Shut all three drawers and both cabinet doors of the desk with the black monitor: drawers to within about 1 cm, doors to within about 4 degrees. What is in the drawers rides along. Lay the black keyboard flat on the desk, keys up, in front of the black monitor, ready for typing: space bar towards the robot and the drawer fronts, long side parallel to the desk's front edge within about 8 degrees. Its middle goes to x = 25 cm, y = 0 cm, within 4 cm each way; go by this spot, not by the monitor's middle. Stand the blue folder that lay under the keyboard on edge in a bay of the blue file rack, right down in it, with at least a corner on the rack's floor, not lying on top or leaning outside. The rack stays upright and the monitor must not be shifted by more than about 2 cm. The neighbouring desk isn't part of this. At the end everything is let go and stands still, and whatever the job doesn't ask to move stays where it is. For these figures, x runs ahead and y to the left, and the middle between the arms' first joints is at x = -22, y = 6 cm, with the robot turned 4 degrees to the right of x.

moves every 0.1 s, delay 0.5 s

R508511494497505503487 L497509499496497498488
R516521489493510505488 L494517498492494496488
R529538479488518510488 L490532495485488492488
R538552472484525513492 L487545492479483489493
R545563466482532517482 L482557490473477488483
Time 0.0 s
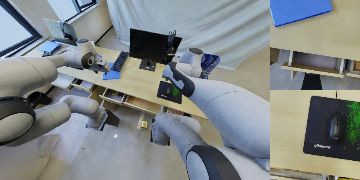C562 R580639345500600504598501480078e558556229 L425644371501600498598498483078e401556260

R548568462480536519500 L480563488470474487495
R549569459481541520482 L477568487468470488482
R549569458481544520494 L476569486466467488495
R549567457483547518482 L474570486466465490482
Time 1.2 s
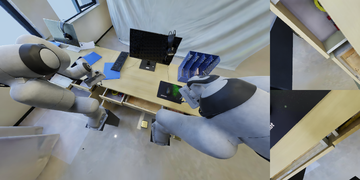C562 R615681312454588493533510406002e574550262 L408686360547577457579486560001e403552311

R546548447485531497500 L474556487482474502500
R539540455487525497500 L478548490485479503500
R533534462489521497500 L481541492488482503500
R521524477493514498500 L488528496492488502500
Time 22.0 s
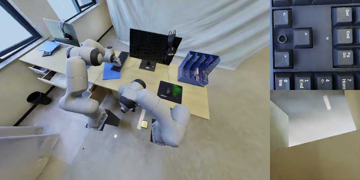C562 R507757360554540574423488563000e499620309 L430710458498600499595502469000e420590362

R502500517498494488500 L496514456500493497500
R501501516498494487500 L493514442498492498500
R500501513498495490500 L493514441496493498500
R499501512499495490500 L493514432494493498500
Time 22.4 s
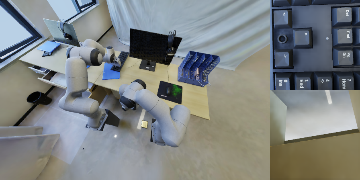C562 R510757367555534577419496559000e499623310 L430710458498600501595502469000e420589362

R499501512498495490500 L494514426494493498500
R499501510499496491500 L495514433494493499500
R499501511498495490500 L497514428494493499500
R499502512498495489500 L498514425494493499500
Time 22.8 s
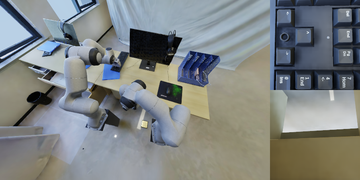C562 R511757370554530579417505555000e499624310 L429710453499600505596502472000e419586360

R499502512499496491500 L499513432495493499500
R499502513499496490500 L501513428495493499500
R499502514498495489500 L502514425495493499500
R499502514498496491500 L502513432495493499500
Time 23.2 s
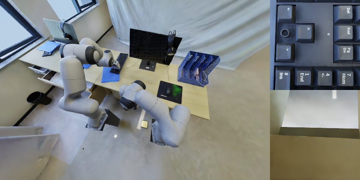C562 R511757371553527580415513552000e499626310 L428710441500600504597501475000e419580355

R498503508497495490500 L505513429494493500500
R496503502497494488500 L508513426494493500500
R496502500497494489500 L507513434494494500500
R495502489496494488500 L511513431494493500500
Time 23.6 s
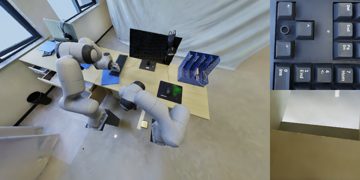C562 R511756371553524582415520549000e498627309 L428710431500600505598501478000e419575351

R494500478496493486500 L513513429494493500500
R494499477496493488500 L512513435495493500500
R495497468496493487500 L516513432495494500500
R496495462495492485500 L518513430495493500500
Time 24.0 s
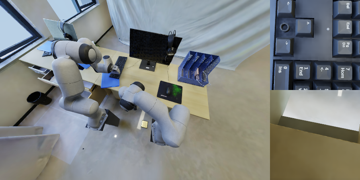C562 R511756371551522583415528545000e497628308 L430710420500600505598501481000e420571347

R498494467495494487500 L516513437494494500500
R499491465495493486500 L519513436494494500500
R499488463495493485500 L522513435494494500500
R501487469496494486500 L519513441495494500500
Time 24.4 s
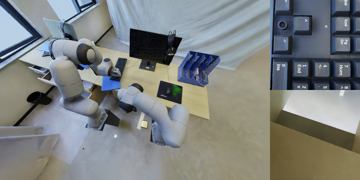C562 R508757365546519587416540536000e494629303 L435710408500600505599500485000e423568342

R500484466496494485500 L524513439495494500500
R500482464495493484500 L528512438495493501500
R501482469496495486500 L524512444495494501500
R502479467496494486500 L528512443495494501500
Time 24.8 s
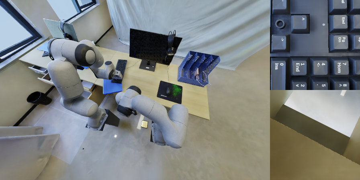C562 R506757356542518589418549529000e492629299 L440710400501600504599500488000e425566339

R502477465496493484500 L529512444495494501500
R503478471497494486500 L523512450495494501500
R502476468497493485500 L526512450495494501500
R502475467497492484500 L529512450495494501500
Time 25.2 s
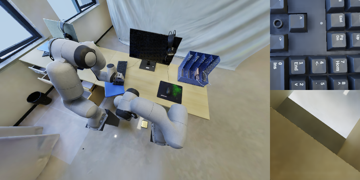C562 R505757347536515592423561520000e490629293 L448710390501600504600499491000e429564335

R503477472497494486500 L525512454496494502500
R503475471498493485500 L530512453496494502500
R500500500500500500500 L500500500500500500500
R500500500500500500500 L500500500
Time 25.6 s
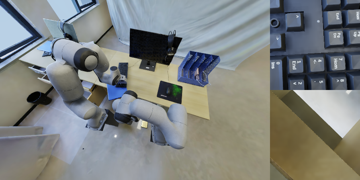C562 R504754339529513595430570512000e488627288 L456710383502600504600499494000e433563331

R501502504 L490500506
R503502503 L489501505
R506497495498500496500 L499504491498496501500
R508491488498499492500 L507507477497494501500
